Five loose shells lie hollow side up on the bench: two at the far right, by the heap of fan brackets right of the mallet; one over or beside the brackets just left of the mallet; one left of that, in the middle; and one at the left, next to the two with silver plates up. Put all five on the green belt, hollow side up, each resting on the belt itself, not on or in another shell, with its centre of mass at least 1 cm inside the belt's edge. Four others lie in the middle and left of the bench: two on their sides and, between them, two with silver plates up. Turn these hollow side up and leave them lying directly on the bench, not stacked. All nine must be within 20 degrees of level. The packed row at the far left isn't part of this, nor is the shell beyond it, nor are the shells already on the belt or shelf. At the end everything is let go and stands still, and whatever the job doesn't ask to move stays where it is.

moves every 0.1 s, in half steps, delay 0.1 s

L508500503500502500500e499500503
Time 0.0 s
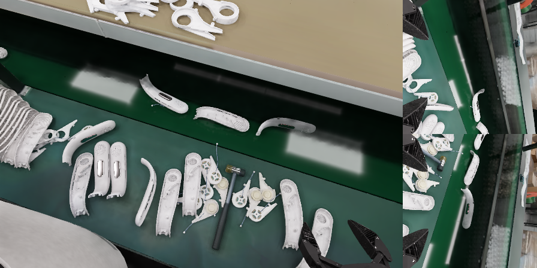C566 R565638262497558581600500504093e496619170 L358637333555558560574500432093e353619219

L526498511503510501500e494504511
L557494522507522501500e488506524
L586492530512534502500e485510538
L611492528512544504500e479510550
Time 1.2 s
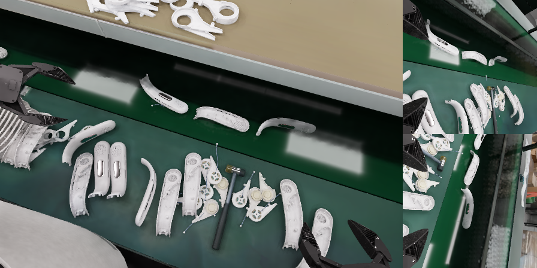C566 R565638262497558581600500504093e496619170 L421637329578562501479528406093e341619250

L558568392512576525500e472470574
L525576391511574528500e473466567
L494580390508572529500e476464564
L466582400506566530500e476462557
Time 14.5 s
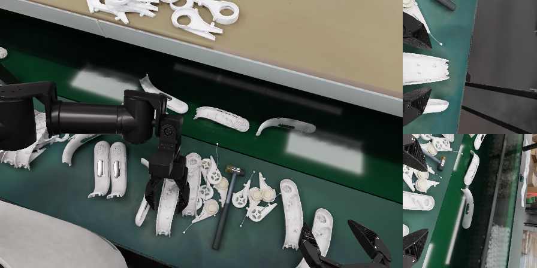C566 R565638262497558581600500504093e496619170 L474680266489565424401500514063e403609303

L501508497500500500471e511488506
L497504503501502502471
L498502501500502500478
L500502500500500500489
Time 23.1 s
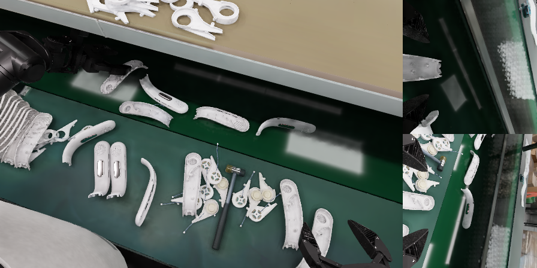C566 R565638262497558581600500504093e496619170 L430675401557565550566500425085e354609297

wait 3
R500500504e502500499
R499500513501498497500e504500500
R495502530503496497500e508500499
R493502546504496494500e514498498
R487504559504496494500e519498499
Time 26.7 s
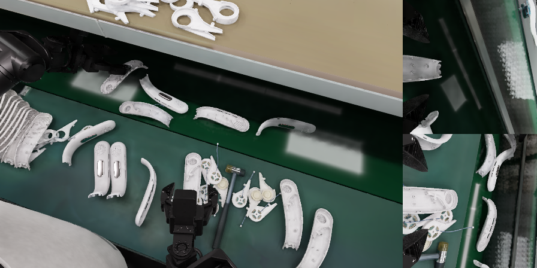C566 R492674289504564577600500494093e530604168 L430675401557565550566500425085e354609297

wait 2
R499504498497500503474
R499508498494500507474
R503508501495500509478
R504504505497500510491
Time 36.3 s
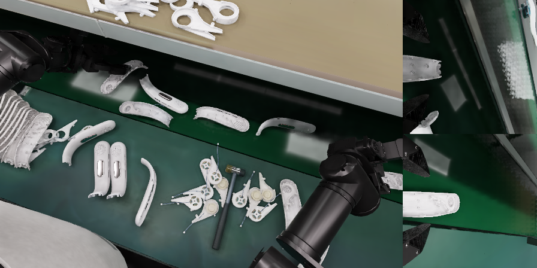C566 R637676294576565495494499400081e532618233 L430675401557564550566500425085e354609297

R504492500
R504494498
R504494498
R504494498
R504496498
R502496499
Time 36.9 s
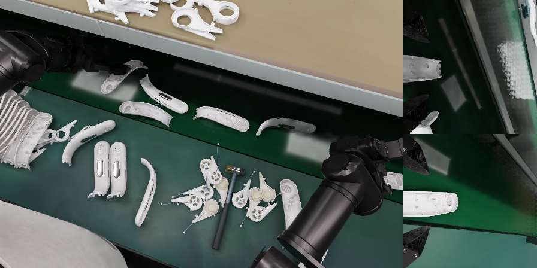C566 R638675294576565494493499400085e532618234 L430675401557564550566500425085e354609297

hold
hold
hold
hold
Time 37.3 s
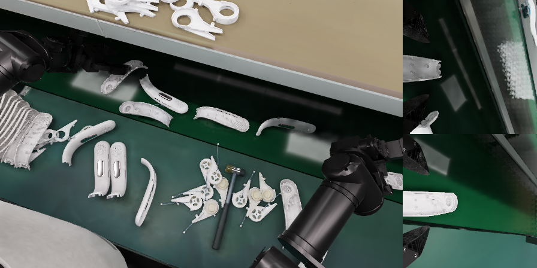C566 R638674294576565494493500400085e532618233 L430675401557564550566500425085e354609297

R503500501502498499500e498502496
R502500504501494497500e496506491
R502502504502488495500e493510483
R501504508503482492500e489514474
R497506508503478492500e486516467
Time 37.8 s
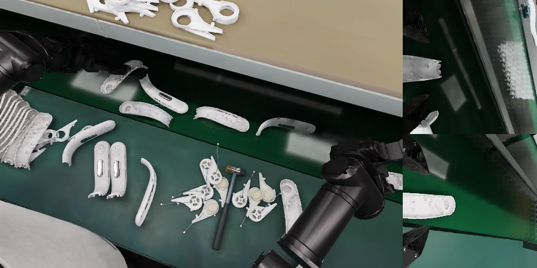C566 R639674295578562500499501400085e531619231 L430675401557564550566500425085e354609297

R489506511503474492500e484518461
R487504510503470490500e481520454
R480504508503466490500e478520446
R470504506501462491500e476520441
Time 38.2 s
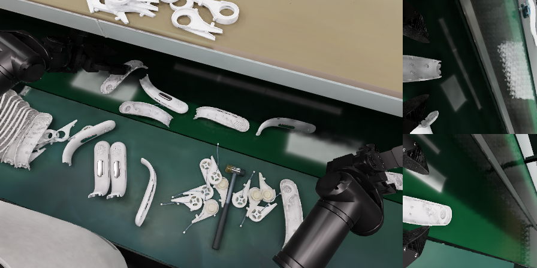C566 R637674298581557518519503402085e528623223 L430675401557564550566500425085e354609297

R461504501499458492500e474518435
R451504496497456493500e471514430
R440506490498456494500e470510426
R429506486496456495500e468506422
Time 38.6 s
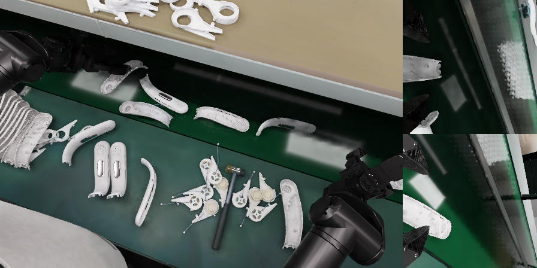C566 R629673299574552542549501413085e524626210 L430675401557564550566500425085e354609297

R421508476492454497500e468502422
R412508469489454500500e468496420
R405508459488456503500e468490420
R401506454486456503500e468486422
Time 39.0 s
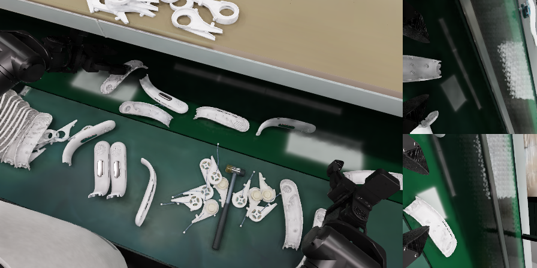C566 R610674295555555563577496437085e517625193 L430675401557564550566500425085e354609297

R400508446484458504500e469482424
R401506441485462506500e469478428
R401506437484464509500e470474432
R405504435484466509500e474472437
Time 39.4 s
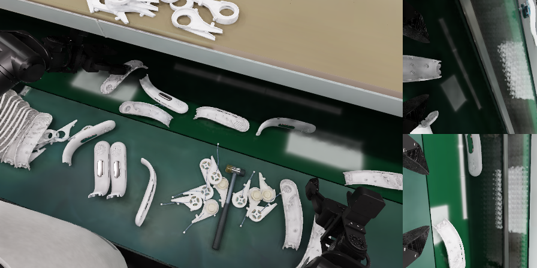C566 R592675286535562570591494459085e512622180 L430675401557564550566500425085e354609297

R412500437484470509500e477472443
R418500436484474509500e478472451
R427496443486476508500e480474456
R438496449488480507500e483476464
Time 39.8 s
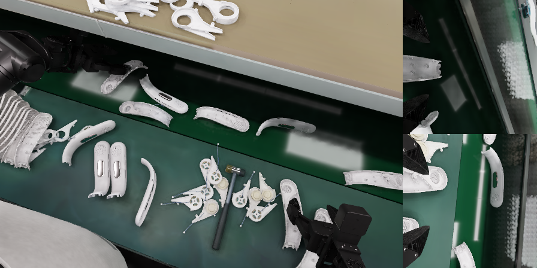C566 R575675274516571568598497480085e508617170 L430675401557564550566500425085e354609297

R450496458490486506500e486480471
R463498468491490506500e489486479
R477500481495494504500e493492488
R490500491e496496495
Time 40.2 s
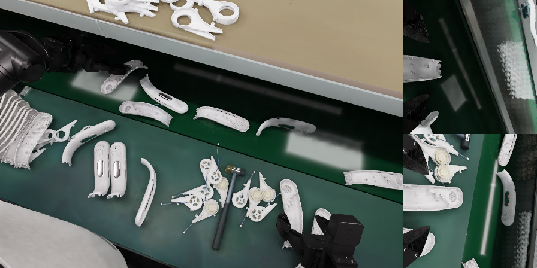C566 R566674267507576564599500490085e506613165 L430675401557564550566500425085e354609297

R496500495
hold
hold
hold
hold
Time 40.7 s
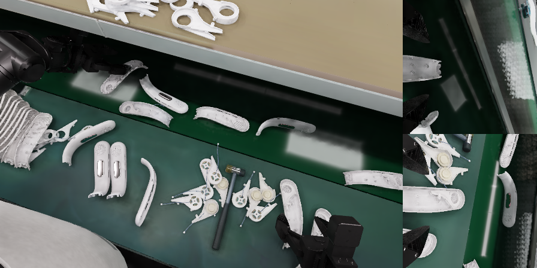C566 R565674266506577564600500490085e506613164 L430675401557564550566500425085e354609297

hold
hold
R500508500502502510482
R502516499503504518482
R507526497501506513485
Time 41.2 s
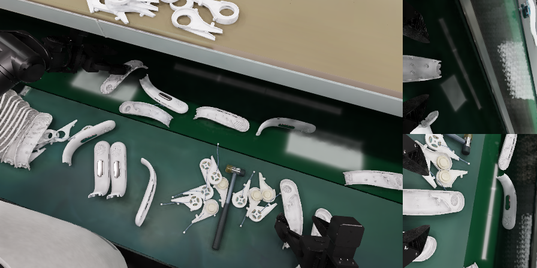C566 R564674266503576565599505490077e506613165 L430675401557564550566500425085e354609297

R508528499500502504494
R500530500e509496496
R499532498e509494494
R500526496
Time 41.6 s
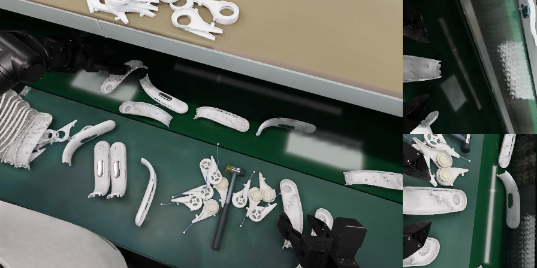C566 R565678267501575566599508489067e507614166 L430675401557564550566500425085e354609297

R498520496
R501512497500502500469
R501510497500502500469
R500508496498502501475
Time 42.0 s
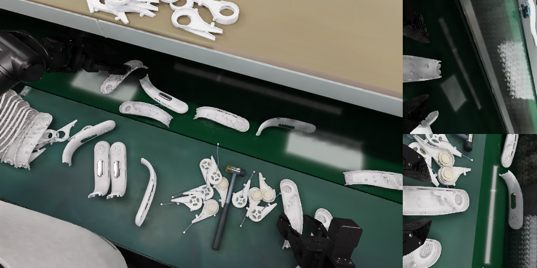C566 R565681267501575566599508489055e507614165 L430675401557564550566500425085e354609297

R500508496498500501488e507496497
R500508496498500501488
R500508496498500501488
R500498496
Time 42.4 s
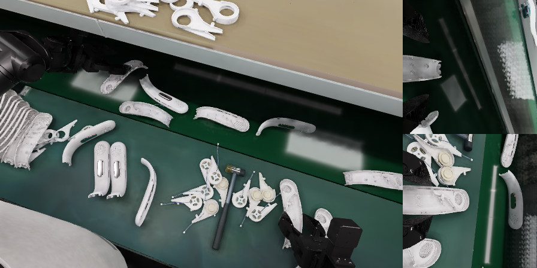C566 R565681267501575566599508489049e508613165 L430675401557564550566500425085e354609297

R500486496
R500476496
R501466502
R500462506
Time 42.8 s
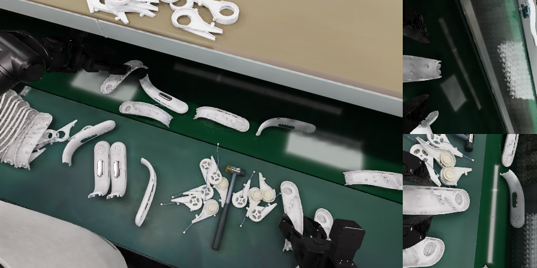C566 R565679265501577564599509488049e508613165 L430675401557564550566500425085e354609297

R500462506
R500462506e515486490
R502462506e517486489
R503464503
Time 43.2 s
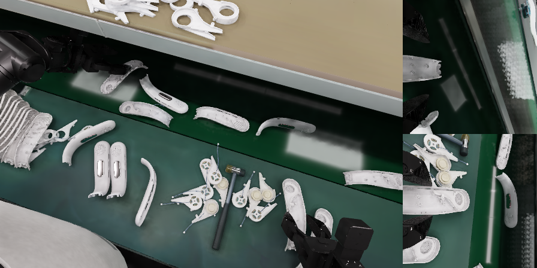C566 R564673265501576565599509488049e509611164 L430675401557564550566500425085e354609297

R502464504
R499464507
R500464506
R499462507
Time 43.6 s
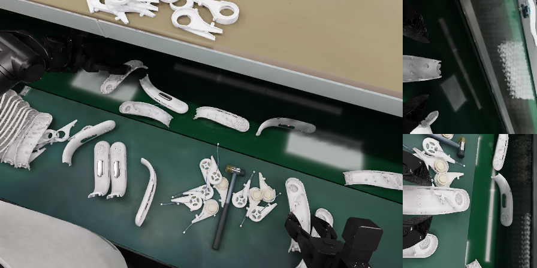C566 R565667265501577564599509488049e511610163 L430675401557564550566500425085e354609297

R500462506
R500462506
R500462506
R499472509
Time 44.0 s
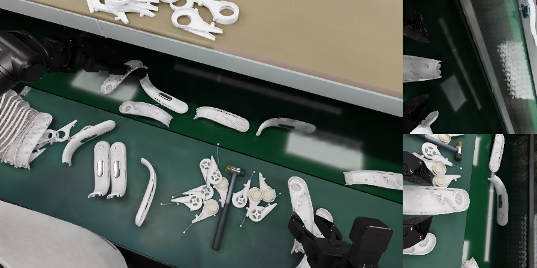C566 R565662265501577564599509488049e512609163 L430675401557564550566500425085e354609297

R499484509
R499492507
R499492507
R499492507
R499492507
R500492506
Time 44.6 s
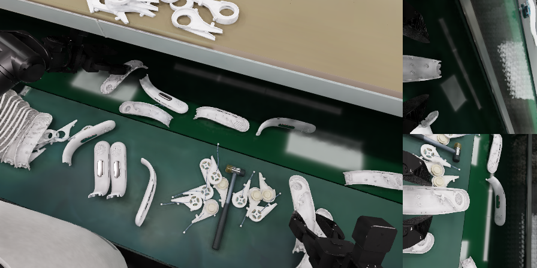C566 R565660265501576565599509488049e512609163 L430675401557564550566500425085e354609297

R500496504
hold
hold
hold
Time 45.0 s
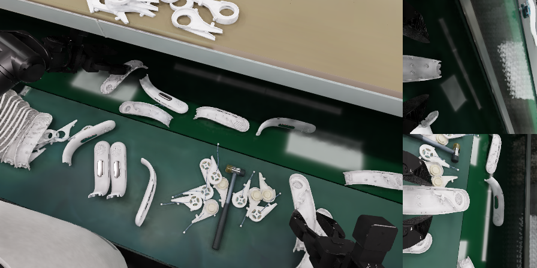C566 R565659266501576565599509489049e513610163 L430675401557564550566500425085e354609297

hold
R506502504500502500490e502504506
R526508515502508499490e505514517
R551520529504518498490e509526533
R574532539506526500490e514536550
R586540553507530501490e519542568
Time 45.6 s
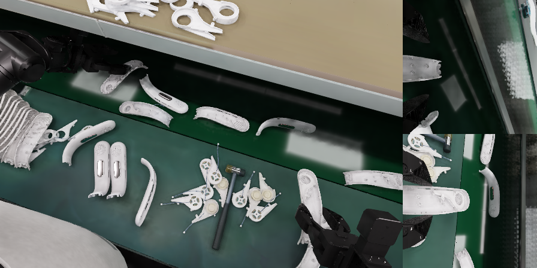C566 R572661270508574567598507481049e514613168 L430675401557564550566500425085e354609297

R597544564507534501490e525546583
R597548575507536501490e528544596
R597548584503536503490e533538608
R588546589502536504490e536530619
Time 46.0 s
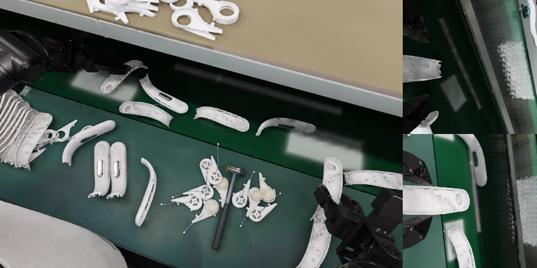C566 R592669283525571566590507458049e519621184 L430675401557564550566500425085e354609297

R580538595499534503490e537518623
R567532596497530503490e537506623
R555524592493526505490e536494619
R545514585491524504490e533484614
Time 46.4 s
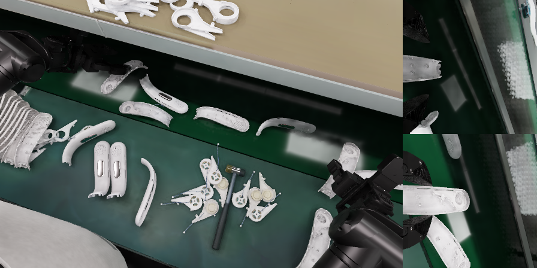C566 R608675301540572557578506437049e526624207 L430675401557564550566500425085e354609297

R538502577492520501490e531478602
R528496564492516501490e525474587
R522494549492512501490e520474570
R512496536492508501490e515478552
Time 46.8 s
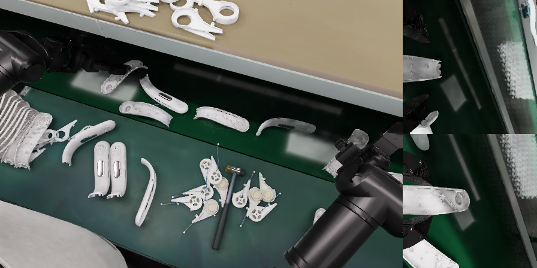C566 R617674316548575546568502426049e532620227 L430675401557564550566500425085e354609297

R504502520494506500490e508486531
R499506507e503494514
R497510499
R498510496
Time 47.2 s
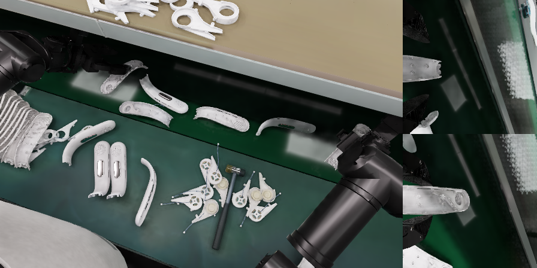C566 R618673319549576543566500425049e533618232 L430675401557564550566500425085e354609297

R498510496
R497510497
R497510497
R498508496
R498506496
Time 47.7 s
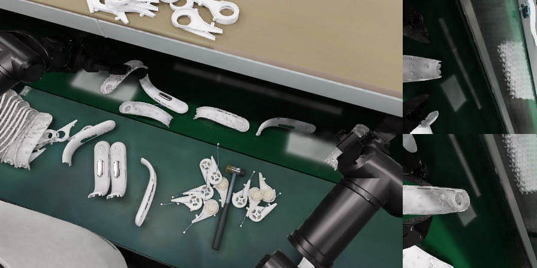C566 R618674319549576542566500425049e533618232 L430675401557564550566500425085e354609297

hold
hold
R500514500
R500524500
R495532498
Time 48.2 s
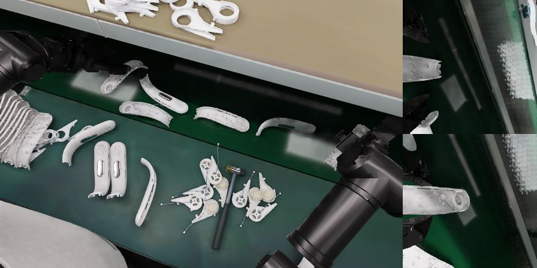C566 R618675319549576542565500424049e533618232 L430675401557564550566500425085e354609297

R495534498
R496534500
R496530500
R496520500
